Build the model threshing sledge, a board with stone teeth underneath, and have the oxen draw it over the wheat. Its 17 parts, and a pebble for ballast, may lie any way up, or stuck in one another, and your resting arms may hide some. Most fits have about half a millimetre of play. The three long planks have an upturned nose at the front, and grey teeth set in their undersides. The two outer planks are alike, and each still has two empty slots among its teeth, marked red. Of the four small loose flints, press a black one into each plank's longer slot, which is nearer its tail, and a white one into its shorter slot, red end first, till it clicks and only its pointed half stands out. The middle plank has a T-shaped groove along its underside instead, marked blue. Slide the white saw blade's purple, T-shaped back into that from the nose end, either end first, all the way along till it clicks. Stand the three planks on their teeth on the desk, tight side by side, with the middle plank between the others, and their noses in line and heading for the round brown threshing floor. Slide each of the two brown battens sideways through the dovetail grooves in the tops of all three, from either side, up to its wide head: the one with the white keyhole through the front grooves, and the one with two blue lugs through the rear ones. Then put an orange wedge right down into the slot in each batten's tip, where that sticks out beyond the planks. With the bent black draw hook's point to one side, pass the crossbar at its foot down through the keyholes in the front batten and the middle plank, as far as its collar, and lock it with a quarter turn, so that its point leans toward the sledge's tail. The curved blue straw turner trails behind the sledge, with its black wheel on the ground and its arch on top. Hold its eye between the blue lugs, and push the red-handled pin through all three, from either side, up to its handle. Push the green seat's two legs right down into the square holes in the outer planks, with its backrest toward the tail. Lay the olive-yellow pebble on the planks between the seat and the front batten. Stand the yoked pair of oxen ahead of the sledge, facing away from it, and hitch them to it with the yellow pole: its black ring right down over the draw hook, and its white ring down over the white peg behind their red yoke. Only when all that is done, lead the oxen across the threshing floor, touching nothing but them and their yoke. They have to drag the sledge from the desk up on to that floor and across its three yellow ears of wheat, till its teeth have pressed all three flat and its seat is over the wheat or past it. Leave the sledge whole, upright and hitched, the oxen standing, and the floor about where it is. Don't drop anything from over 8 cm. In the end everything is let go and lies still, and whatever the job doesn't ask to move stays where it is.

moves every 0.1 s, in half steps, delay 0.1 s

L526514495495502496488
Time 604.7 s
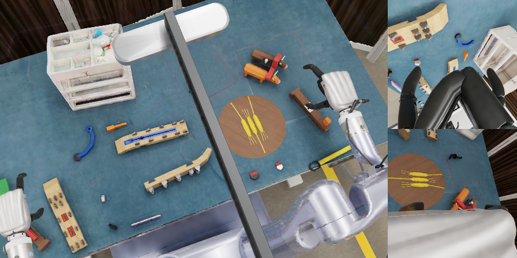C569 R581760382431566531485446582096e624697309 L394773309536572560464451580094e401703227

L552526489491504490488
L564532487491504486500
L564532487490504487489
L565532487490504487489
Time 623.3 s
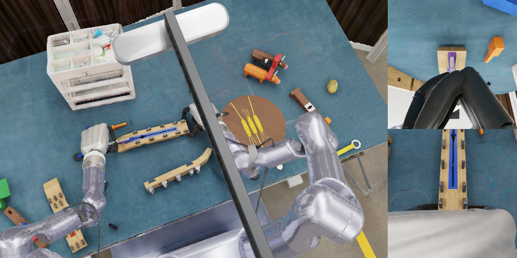C569 R496811372432571479471500596044e575730333 L442803356564573522469499595002e411719270

R497500497 L524506499498502495500
R497500497 L527508498499502493500
R496500494 L525506497498504495500
R496500494 L522506494497504497500
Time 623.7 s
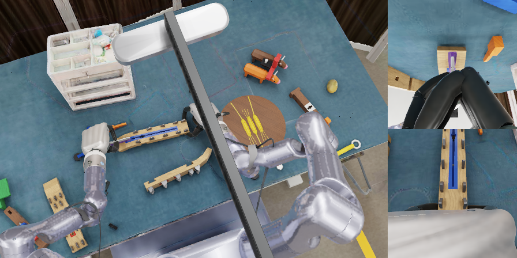C569 R496811372432571480471500596044e575730333 L443803357565572523468499595002e412719270

R495498496 L520506493497504497500
R495498496 L520506493497504497500
R496500494 L520506493497504497500
R496500494 L520506493497504497500
R495498496 L520506493497504497500
R495498496 L520506493497504497500
R496500494 L520506493497504497500
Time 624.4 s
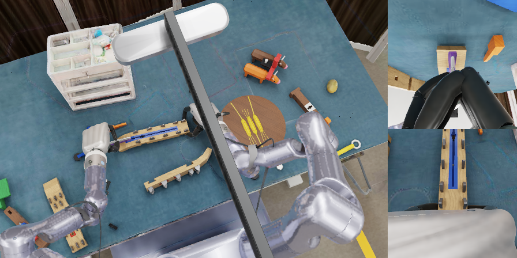C569 R496811372432571480471500596044e575730333 L443803357565573523468499595002e412719270

R496500494 L520506493498504495500
R493498495 L520506493498504495500
R495498496 L517506494
R496500494 L513506494
R496500494 L513506494
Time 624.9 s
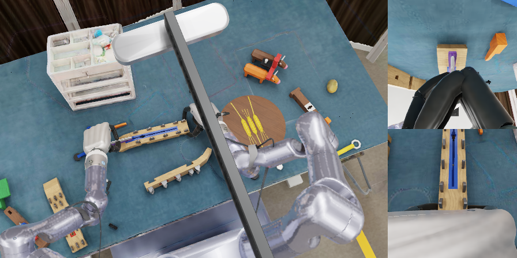C569 R496811372432571480471500596044e575730333 L444803357566572522469499595002e412719270

R495500496 L512506492
R495498496 L512506492
R495498496 L513506494
R495500496 L513506494
R495500496 L511506494
R495500496 L511506494
R495500496 L512506492
R495500496 L513506494
R495500496 L506506491
R495500496 L496504488
R497500497 L490502487
L486502488
L490502492
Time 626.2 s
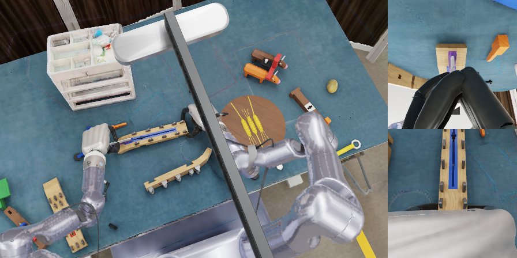C569 R495811371432570478469500595044e575730333 L443803355567571521470500595002e411719269

R505498504 L487500495
R506498507 L485498494
R508500507 L483498493499500502500
R510500508 L491490496500500506500
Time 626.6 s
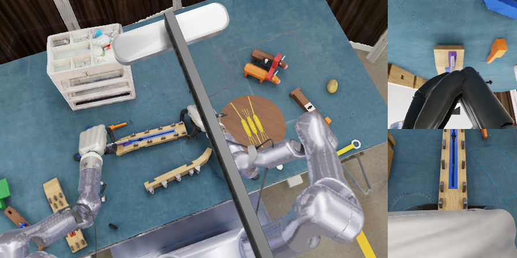C569 R494811370432570477469500595044e575730333 L440803355567571521470501595002e410717268

R509500510 L496484499499500508500
R509500510 L500486500
R509500510 L497494501
R509500510
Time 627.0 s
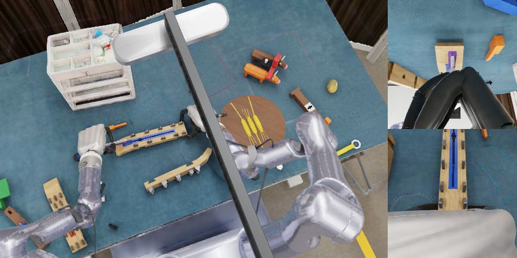C569 R494811370432570477469500595044e575730333 L440801354565574520470500595002e409716269

R509500510
R510500508
R509500510
R507500509
R508500507
R508500507
R508500507
R508500507
R508500507
R508500507
R504500506
R503500503
R503500503
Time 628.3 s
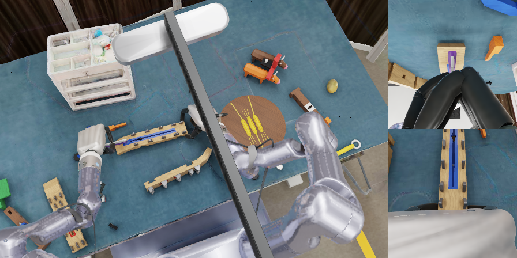C569 R495811371432570478469500595044e575730333 L440801354565574520470500595002e409716269

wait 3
L502506501
L501512503
L504508501
L504504500
hold
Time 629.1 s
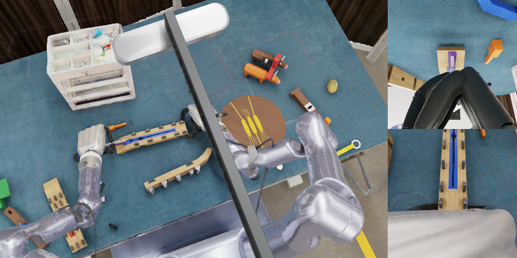C569 R495811371432570478470500595044e575730333 L440802355564574520470500595002e410717269

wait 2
L504504500499500502500
L504506500
L506504502
L506502502
